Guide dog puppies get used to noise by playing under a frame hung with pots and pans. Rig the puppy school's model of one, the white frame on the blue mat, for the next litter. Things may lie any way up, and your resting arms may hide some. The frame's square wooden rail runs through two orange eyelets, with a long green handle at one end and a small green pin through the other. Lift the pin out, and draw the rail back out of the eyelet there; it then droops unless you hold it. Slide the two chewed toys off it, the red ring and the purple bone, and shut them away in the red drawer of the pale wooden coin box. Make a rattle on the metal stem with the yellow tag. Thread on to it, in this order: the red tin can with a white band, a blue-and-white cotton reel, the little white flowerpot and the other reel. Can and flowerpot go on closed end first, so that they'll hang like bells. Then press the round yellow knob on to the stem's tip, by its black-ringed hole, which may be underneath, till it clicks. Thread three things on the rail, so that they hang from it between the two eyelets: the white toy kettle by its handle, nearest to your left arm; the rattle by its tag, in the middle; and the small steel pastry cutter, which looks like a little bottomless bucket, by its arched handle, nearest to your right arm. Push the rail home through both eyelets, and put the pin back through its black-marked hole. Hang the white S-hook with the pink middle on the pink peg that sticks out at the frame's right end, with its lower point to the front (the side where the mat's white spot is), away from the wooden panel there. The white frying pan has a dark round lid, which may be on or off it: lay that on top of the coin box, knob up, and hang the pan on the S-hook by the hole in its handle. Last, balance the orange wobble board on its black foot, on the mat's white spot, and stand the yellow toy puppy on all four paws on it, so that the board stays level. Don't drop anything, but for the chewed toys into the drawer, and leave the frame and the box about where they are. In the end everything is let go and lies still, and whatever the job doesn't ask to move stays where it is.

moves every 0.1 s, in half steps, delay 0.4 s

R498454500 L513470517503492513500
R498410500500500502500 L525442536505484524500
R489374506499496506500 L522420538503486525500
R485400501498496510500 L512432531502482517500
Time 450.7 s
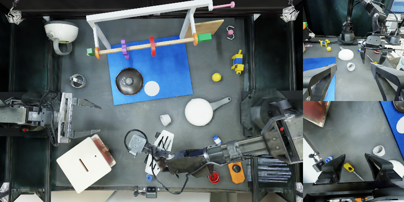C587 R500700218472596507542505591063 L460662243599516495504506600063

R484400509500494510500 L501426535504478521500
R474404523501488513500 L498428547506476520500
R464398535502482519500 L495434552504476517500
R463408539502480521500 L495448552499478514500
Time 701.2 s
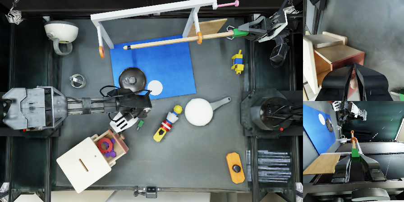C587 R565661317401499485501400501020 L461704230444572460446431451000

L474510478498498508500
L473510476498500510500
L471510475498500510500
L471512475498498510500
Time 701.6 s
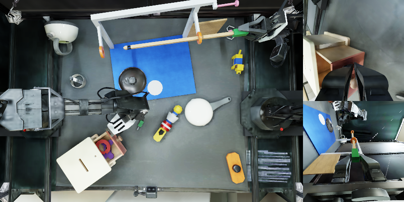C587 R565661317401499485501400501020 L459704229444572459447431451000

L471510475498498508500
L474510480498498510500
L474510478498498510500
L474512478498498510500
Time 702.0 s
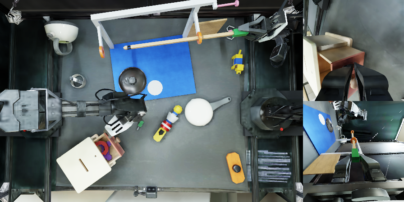C587 R565661317401499485501400501020 L457704227444572460446431451000

L471510475498498510500
L471512475498498510500
L469512475498498510500
L469510475498498510500
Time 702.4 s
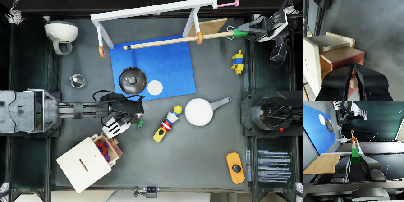C587 R565661317401499485501400501020 L455704226444572460446431451000

L474510478497498512500
L474510478497498512500
L472510479498498510500
L470512477498498510500
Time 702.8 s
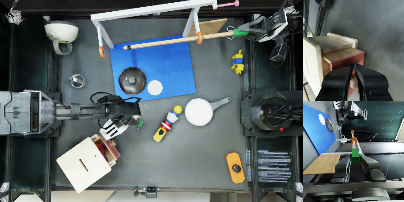C587 R565661317401499485501400501020 L453705224444572459446431451000

L470512477500498510500
L469510475500498510500
L469510475497498512500
L472510479497498512500
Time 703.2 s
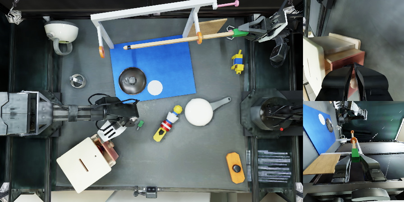C587 R565661317401499485501400501020 L451704223444572459446431451000

L474510480498498510500
L470512479500498510500
L468512479500498510500
L468510477497498512500
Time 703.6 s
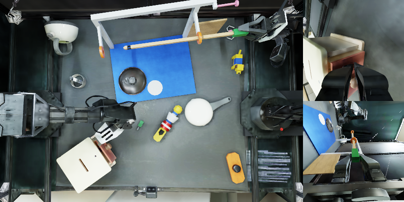C587 R565661317401499485501400501020 L449704221444572459447431451000

L468512477497498512500
L468512477497498512500
L472512479500498510500
L473512482499498512500
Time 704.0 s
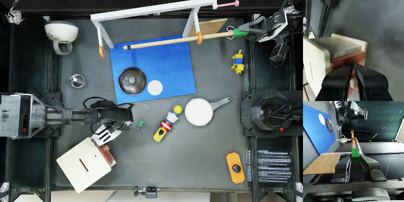C587 R565661317401499485501400501020 L447704219444572459447431451000

L477510483497498512500
L477512483497500512500
L477512483499500512500
L477512483497500512500
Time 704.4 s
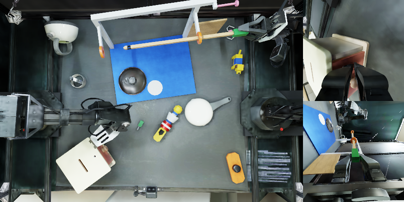C587 R565661317401499485501400501020 L446705219445572459447431450000

L477512483497500512500
L477512483499500512500
L479510483497500512500
L477512483497500512500
L477512483497500512500
L477512483497500512500
L479510483497500512500
L477512483497500512500
L479512483497500512500
L477512483497500512500
L479512485497500512500
L477510483497500512500
L477512483497500512500
L477512483497500512500
L477512483497500512500
L479512483497500512500
L477512483497500512500
L477512485497500512500
L477512483497500512500
L479512483497500512500
L500504502497500512500
L522498521497500512500
L524500522498498510500
L515512542512492511514
L505518561524490513510
L501520553522490513506
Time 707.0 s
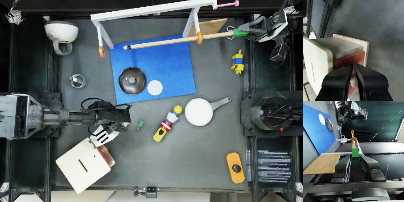C587 R565661317401499485501400501020 L447703220444572460446431451000

L487520559525492516511
L478520565531492519511
L479518551525492516507
L472514553527492518512
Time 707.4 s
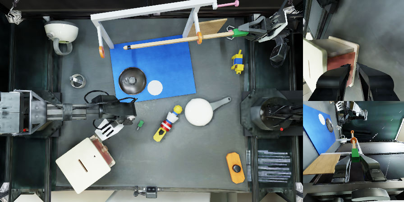C587 R565661317401499485501400501020 L451702229444576465449436442010

L461512559530492521511
L466510544523494517506
L459508546524494520506
L451506555532494523505
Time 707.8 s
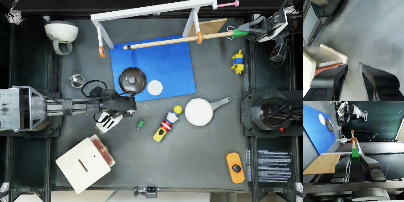C587 R565661317401499485501400501020 L449704240441577477455445430024

L447502566538494525500
L446500570540494525500
L444496568540494525500
L444494568540494523500
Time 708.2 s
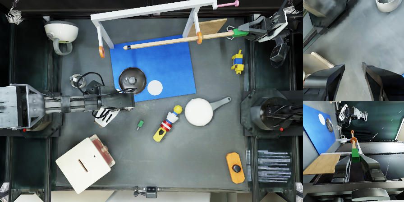C587 R565661317401499485501400501020 L444703251437577489460456420034

L448494562536494522500
L452496553532494521500
L456498542526494520500
L469502522515496516500
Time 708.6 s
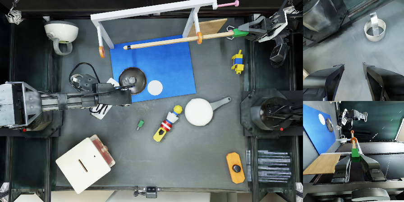C587 R565661317401499485501400501020 L438701264430571506466475409034

L470504516511496515500
L470504514511496515500
L468504514509496516500
L471506512507496514500
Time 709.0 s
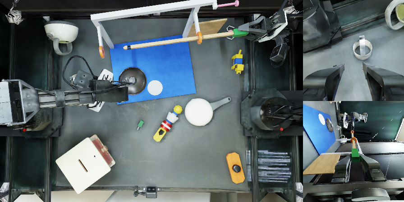C587 R565661317401499485501400501020 L433698273426565516470489405034

L473506511507498514500
L472506508507498514500
L472506506507496514500
L474506509507496514500
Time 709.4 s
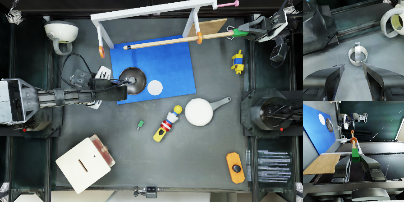C587 R565661317401499485501400501020 L431697276424562520471495404034

L477508503503496513500
L480510498500498510500
L483512494498498510500
L483512494498498510500
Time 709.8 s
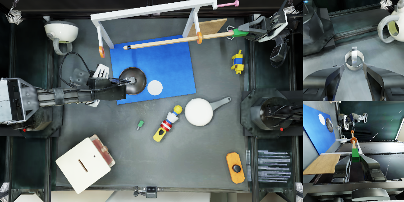C587 R565661317401499485501400501020 L429696279422559523472500404034

L485512495498498510500
L485512495498498510500
L483512494498498510500
L485512493498498510500
L483512492498498510500
L485512493498498510500
L483512494498498510500
L485512493498498510500
L485512493498498510500
L483512492498498510500
L483512492498498510500
L483512492498498510500
L485512493498498510500
L485512493498498510500
L483512492498498510500
L483512492498498510500
L485512493498498510500
L485514493498498510500
L485512495498498510500
L485512495498498510500
L485512493498498510500
L485512493498498510500
L472526496497498512500
L461540500497500512500
L453548500495500511500
L451550501495500513500
L457542499497498514500
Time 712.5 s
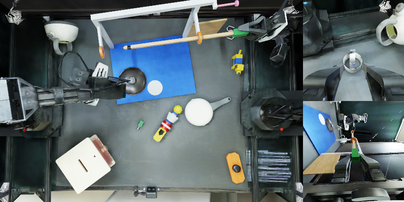C587 R565661317401499485501400501020 L428696280422558524472501404034

L462538498497498514500
L469528493497498514500
L475522492497498512500
L477518491497498512500
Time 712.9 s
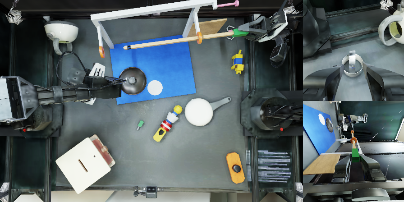C587 R565661317401499485501400501020 L424702281422558524471500404034

L477516491497498514500
L477516491497498514465
L477516493497498514465
L477514493497498514479
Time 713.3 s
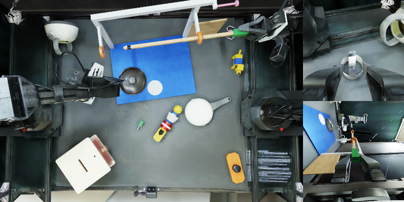C587 R565661317401499485501400501020 L423703282422558524471500404034

L477516491497496514489
L477516491497498514489
L479514491497498514489
L488478491496498509490
